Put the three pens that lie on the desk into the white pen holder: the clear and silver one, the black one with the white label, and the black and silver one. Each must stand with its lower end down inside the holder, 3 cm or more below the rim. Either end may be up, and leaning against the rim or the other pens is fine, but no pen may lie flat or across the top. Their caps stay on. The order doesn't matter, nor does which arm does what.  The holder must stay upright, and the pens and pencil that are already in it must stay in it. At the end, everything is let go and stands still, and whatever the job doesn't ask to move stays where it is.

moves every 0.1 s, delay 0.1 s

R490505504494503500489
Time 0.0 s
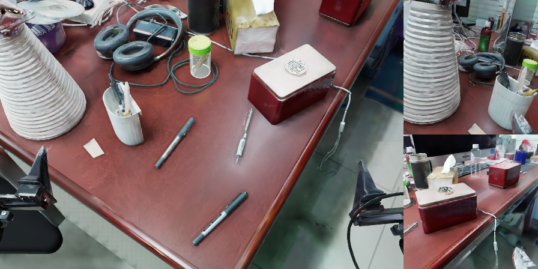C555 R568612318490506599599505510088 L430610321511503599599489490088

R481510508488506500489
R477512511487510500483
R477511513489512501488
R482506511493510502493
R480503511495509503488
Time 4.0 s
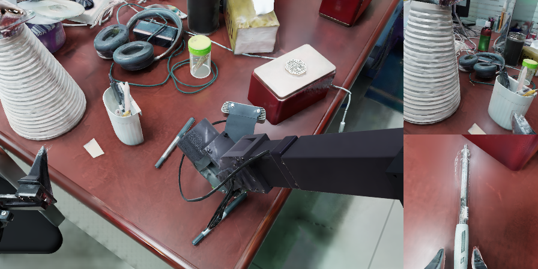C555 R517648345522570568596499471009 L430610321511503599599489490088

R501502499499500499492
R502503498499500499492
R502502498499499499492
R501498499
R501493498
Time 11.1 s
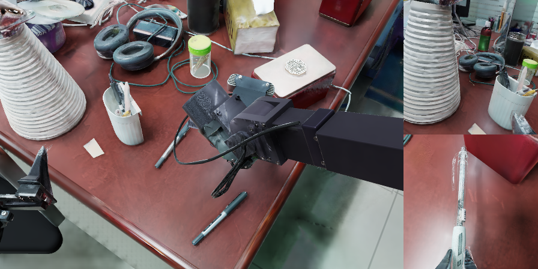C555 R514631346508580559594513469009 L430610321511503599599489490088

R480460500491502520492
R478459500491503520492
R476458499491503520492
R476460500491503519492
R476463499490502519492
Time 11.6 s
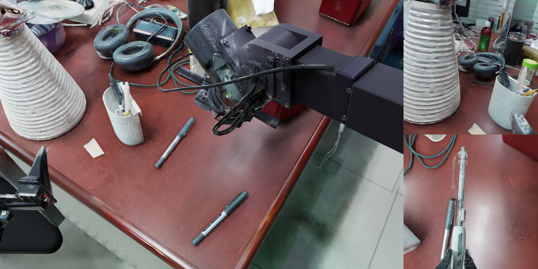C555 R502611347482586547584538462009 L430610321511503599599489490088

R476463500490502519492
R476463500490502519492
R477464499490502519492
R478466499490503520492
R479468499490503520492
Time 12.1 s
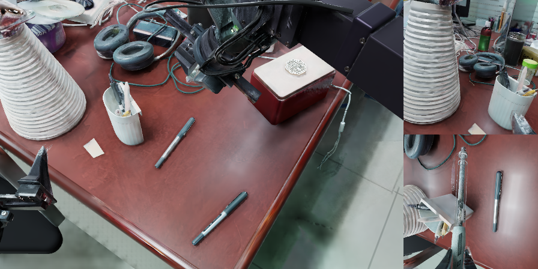C555 R492596348460584536570553452009 L430610321511503599599489490088

R480469499490502520492
R483474499491502520492
R485477499491502520492
R490484500495501514492
R493488500499500507492
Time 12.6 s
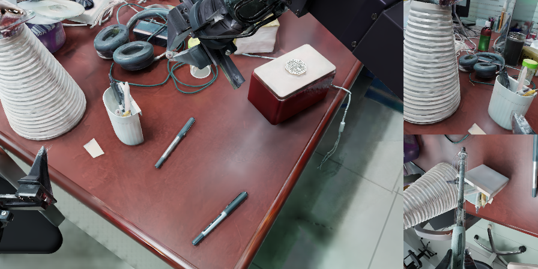C555 R486587349440575526552562441009 L430610321511503599599489490088

R497492500501500503492
R497493500
R497494499
R497494499
R497494500
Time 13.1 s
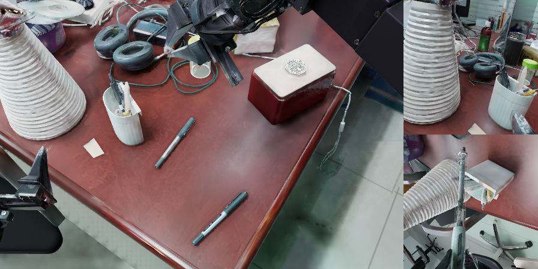C555 R486586349439575527551563441009 L430610321511503599599489490088

R499495500
R499497500
hold
hold
hold
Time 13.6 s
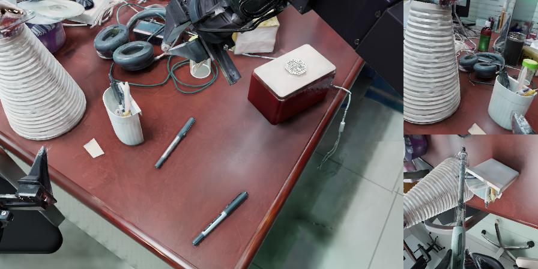C555 R485585349438574527550564442009 L430610321511503599599489490088

hold
R501500500485517507492
R501500500469534513492
R500500500460545518492
R500500500457548519492
R500502501457549519492
R500501500457549519492
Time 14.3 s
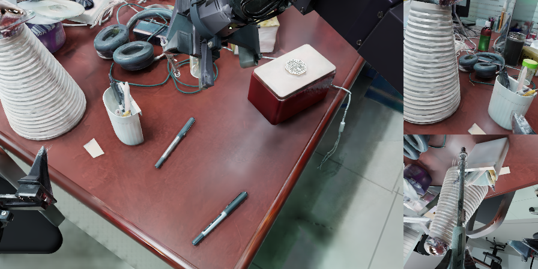C555 R486585349437573527487524404009 L430610321511503599599489490088

R488500505473531516492
R476499510490514514492
R469501513501504513492
R469504514503501512492
R472504513504500512492
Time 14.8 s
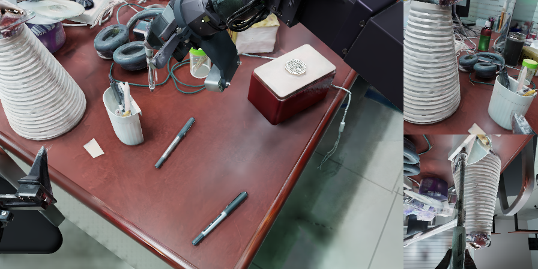C555 R477585353429563531459499409009 L430610321511503599599489490088

R474504512505500512492
R477505510505500512492
R479504509505500513492
R483504508505500513492
R485502507506500513492
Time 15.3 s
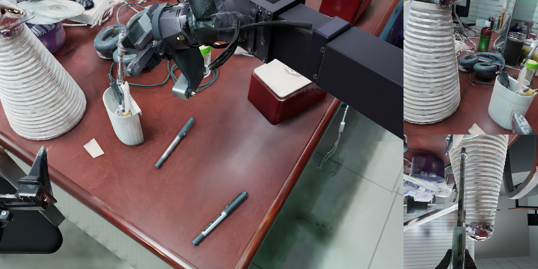C555 R467590357419548535459498409009 L430610321511503599599489490088

R488507506503500506492
R490513505500500499492
R492521504497500494492
R493528504496501492492
R494529505496501491492
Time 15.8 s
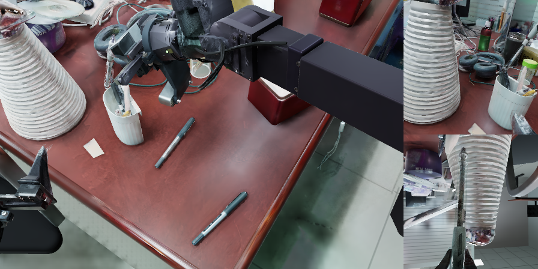C555 R463597359419549534460497409009 L430610321511503599599489490088

R493528505497500491492
R493529505497500490492
R494529505497500491492
R496522503497501493492
R498519503498501494492
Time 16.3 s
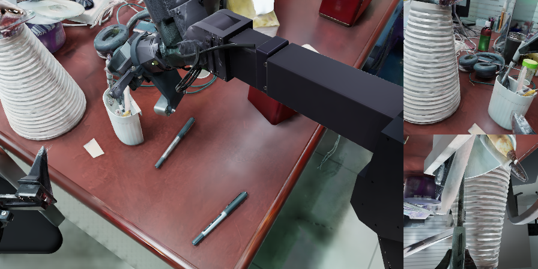C555 R460607360425558531460497409009 L430610321511503599599489490088

R497516503499501495492
R497515503499500495492
R498515503498500495492
R500511502499500496492
R500510502499501496492
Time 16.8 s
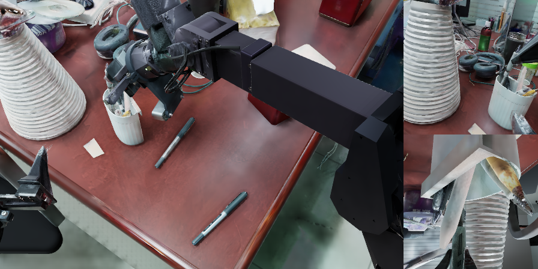C555 R458612361428563530460497409009 L430610321511503599599489490088

R499511502499501496492
R499512502499501496492
R500513502499500496492
R500509502
R501506502
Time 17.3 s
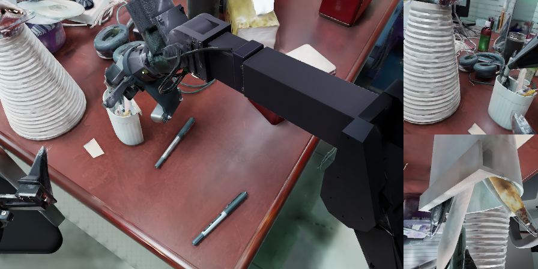C555 R458615361430566529460497409009 L430610321511503599599489490088

R501504502
R501504502
R501504501
R501504501
R501502501
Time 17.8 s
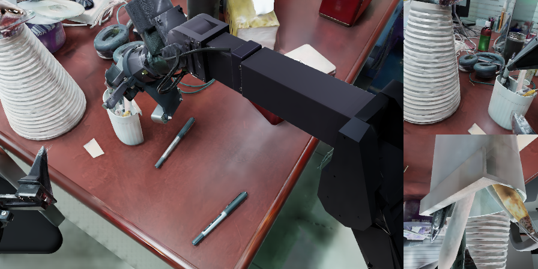C555 R458616361431566529460498409009 L430610321511503599599489490088

hold
hold
hold
hold
R500500500500500500514
R500500500500500500509
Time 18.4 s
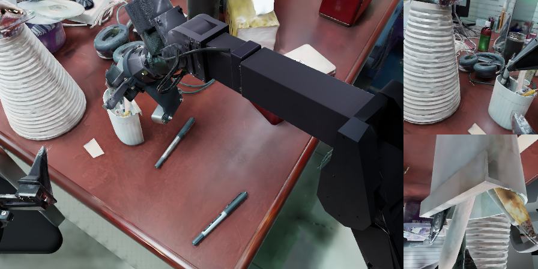C555 R458616361431567529459498409010 L430610321511503599599489490088

R500500500500500500506
hold
hold
hold
R505492498
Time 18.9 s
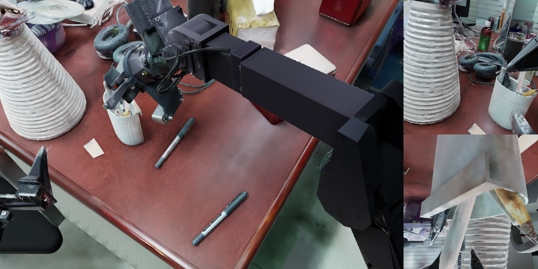C555 R458616361431567529459498409018 L430610321511503599599489490088

R510485496
R515471492
R519459490
R519465485502496494500
R518475482504492488500
